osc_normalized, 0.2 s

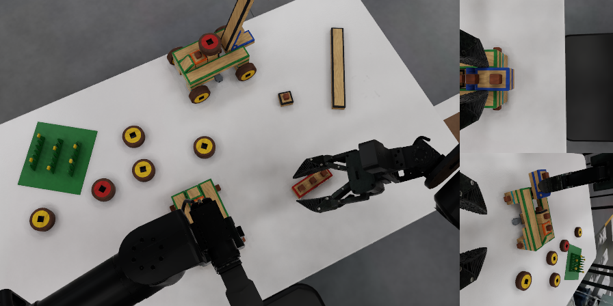R 352 -225 114, 28 77 -57, 94 -34 1, 47. L 312 -29 98, -1 -1 -100, 1 100 -1, 31. Camera 221 -8 1004, 28 -13 -95, -43 -90 0

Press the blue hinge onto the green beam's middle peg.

[0.000, 0.000, 0.000, 0.000, 0.000, 0.000, -0.01, 0.001, -0.005, -0.016, -0.001, -0.001, 0.001, 1.00]
